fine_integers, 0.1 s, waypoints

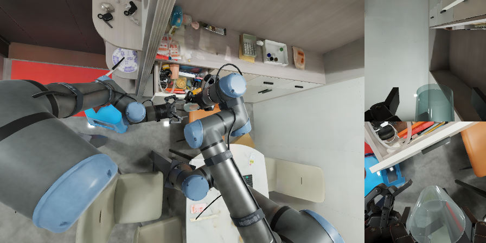R 376 -174 429, 0 0 -100, -9 -100 0, 63. L 367 -165 361, 50 -86 0, 86 50 0, 88. Camera 143 60 1086, 19 -30 -94, 29 -89 34
37568,-17428,42875,-31371,1417,46,6277,36748,-16486,36133,8126,14150,-8118,8760

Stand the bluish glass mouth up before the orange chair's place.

37725,-17688,43481,-31364,1431,75,3959,36742,-16522,36162,8160,14157,-8169,8760
